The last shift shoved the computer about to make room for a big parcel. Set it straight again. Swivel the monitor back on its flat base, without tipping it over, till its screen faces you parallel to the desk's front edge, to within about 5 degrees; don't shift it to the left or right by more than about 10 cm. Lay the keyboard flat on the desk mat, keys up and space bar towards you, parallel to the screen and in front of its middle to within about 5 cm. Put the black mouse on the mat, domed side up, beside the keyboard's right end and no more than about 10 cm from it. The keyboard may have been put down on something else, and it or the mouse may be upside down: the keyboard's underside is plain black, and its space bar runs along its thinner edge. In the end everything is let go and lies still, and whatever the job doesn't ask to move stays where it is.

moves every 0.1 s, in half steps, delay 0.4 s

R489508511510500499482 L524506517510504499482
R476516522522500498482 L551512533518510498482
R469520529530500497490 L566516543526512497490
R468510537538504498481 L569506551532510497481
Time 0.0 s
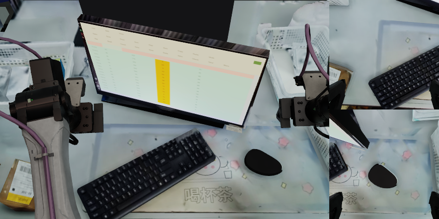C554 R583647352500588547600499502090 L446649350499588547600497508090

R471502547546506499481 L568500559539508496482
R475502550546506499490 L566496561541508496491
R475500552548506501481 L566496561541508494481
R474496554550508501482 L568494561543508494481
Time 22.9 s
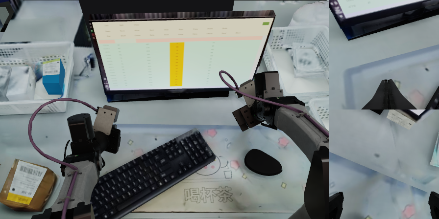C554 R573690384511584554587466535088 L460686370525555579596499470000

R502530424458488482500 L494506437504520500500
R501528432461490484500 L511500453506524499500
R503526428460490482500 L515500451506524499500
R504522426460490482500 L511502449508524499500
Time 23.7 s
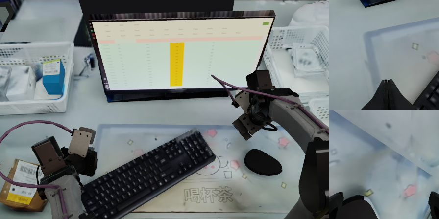C554 R574694376519592533580466550088 L443693353520563575597499475000

R506516420454488479500 L502506442510516501500
R506514426460490482500 L516502459512520499500
R508514422458490482500 L522506462512520499500
R510512421456490481500 L520510460512518499500
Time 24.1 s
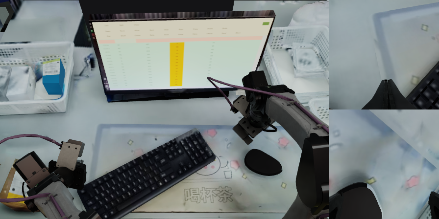C554 R575696371523595523576468556088 L435697344516567573598499479000

R510512419454488479500 L509516449512514499500
R510510427460488482500 L520510466514516499500
R510508425458488482500 L527512473514518501500
R511506429460490482500 L530512479516518504500
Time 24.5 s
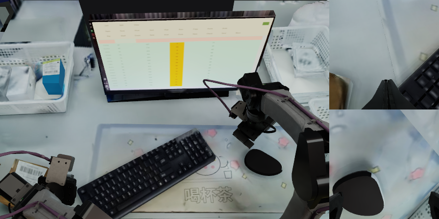C554 R575697367528595512572470562088 L429700334513569571598500482000

R509506431459490484500 L528516479516514502500
R509504431461490484500 L528512487516514502500
R509500433463490484500 L527506495518516504500
R509498437467490487500 L524500502518514504500
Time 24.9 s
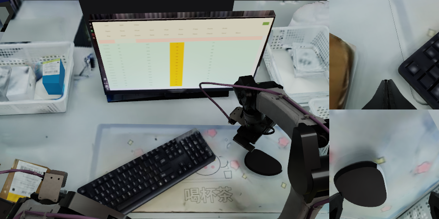C554 R576699363534594503569474568088 L425706324511572569599500485000

R509500437465490484500 L527494511518514502500
R511502437463490484500 L528486521518514502500
R511504435461490484500 L528482525518512500500
R511504435461490484500 L528482525516510500500
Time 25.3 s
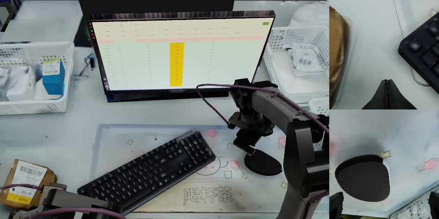C554 R577701361537593495566477572088 L424711317510573568599499486000

R511502433461490484500 L528482525516510498500
R509498435463490484500 L528482525516510498500
R508494439467492485500 L528482525516510498500
R508488445471492487500 L526482525516510498500
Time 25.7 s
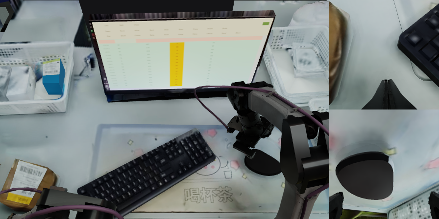C554 R577703359541591489564480574088 L424712316511573568599501484000

R510486447475494489500 L526482525516508498500
R509484449477494490500 L524482523516506498500
R509486449477494490500 L522482522516506500500
R509486449477494492500 L520482522516506500500
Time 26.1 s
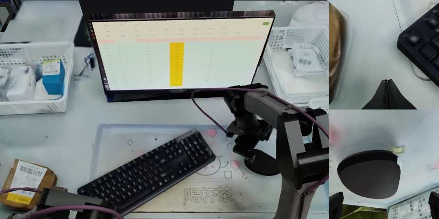C554 R577705357544589484562483577088 L424712316511573568599501483000

R507486448477494492500 L520482524516506500500
R507486448477496492500 L518480524516506500500
R507486448477496492500 L518482524516506500500
R507486448477496492500 L518480524516506500500
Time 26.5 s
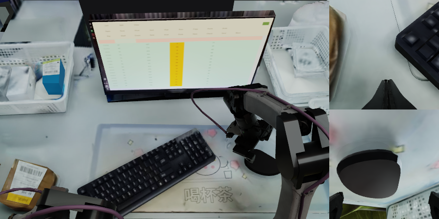C554 R578705357544588484561483577088 L425712316512572568599500483000

R507486448477496492500 L518480524516506500500
R507486448477496492500 L518482522516506500500
R507486450479496492500 L518482522516506500500
R509488457481496492500 L518482522516506500500
R508490465484498494500 L518482524516506500500
R507492471486498497500 L518482524514508499500
R507494473488500497500 L514482520514506501500
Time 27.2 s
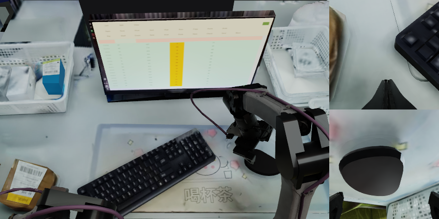C554 R578704355546587482560485579088 L425712316512572568599500483000

R507494473488500497500 L512484517512506501500
R507494475488500497500 L510484517512504501500
R507494475488500497500 L510484517512504499500
R507494475490500497500 L510484517512504499500
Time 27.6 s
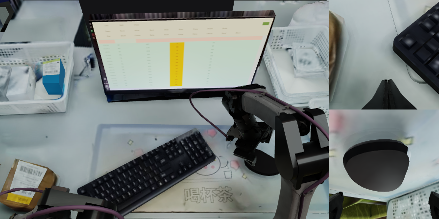C554 R578703354547586480559486579088 L426711317513571569598500482000

R507494475490500497500 L510486517510504499500
R507494475490500497500 L510486515510504499500
R507494475490500497500 L510486515510504499500
R507494475490500497500 L510486515510504499500
R507494475490500497500 L510486515510504501500
R506494479490500497500 L510486515510504501500
R503494486494500497500 L509488513510504501500
R501494492 L509490513508502499500
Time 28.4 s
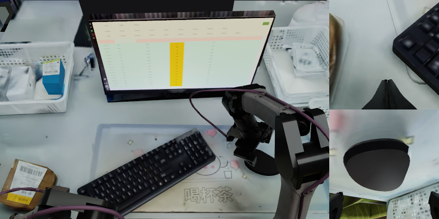C554 R578703353547586480559486579088 L426711317513571570598500482000

R500496496 L511492511508502499500
R500496498 L509492511508502499500
R500496498 L509492511508502499500
R500496498 L507490511506502499500
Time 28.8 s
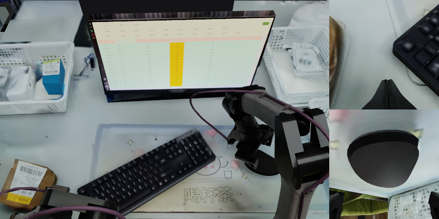C554 R579703351548585477559489580088 L426710317512570570598501481000

R500496498 L507492511506502499500
L507492511506502499500
L507492511506502501500
L507492511506502501500
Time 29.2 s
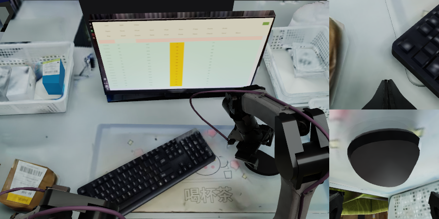C554 R579703350548584476559489580089 L427710317513569571598501481000

L507492511506502501500
L507492509506502499500
L507492509506502499500
L505494509506502499500
L505494507
R504518500494502499500 L505494507
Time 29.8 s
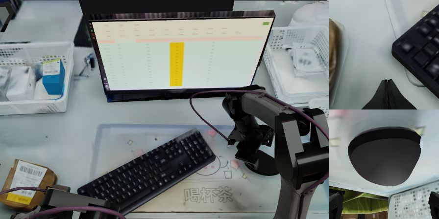C554 R579703350548584476559489580089 L427710318513569571598501481000

R510536501486504499500 L505494507
R508536501486504499500 L505494507
R508546501482504496500 L505494507
R510544503484504498500 L505494507
R509540507486504499500 L505494507
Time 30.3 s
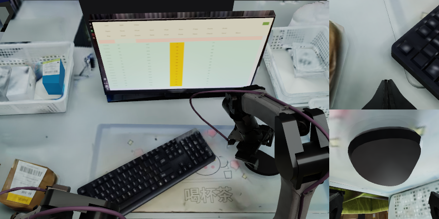C554 R579703350549584476559489580089 L427710318513569571598501481000

R510538505488504499500 L505494507
R506534505488502499500 L504496504
R504534504490502499500 L504496504
R503530506490502499500 L502498502
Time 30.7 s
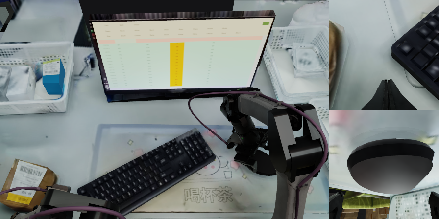C554 R579708349550581469559494580089 L427710318513569571598501481000

R504530504490502499500
R504530504492502499500
R504532500490502499500
R504528500492502499500
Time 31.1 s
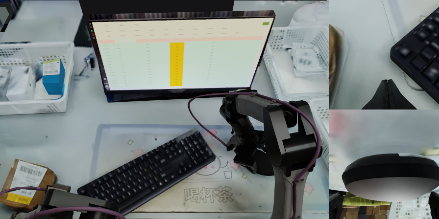C554 R580712349551579465560497580089 L427709319514567572598501480000

R504524502492502501500
R504520502
R502518504496502502495
R502518502496502502495
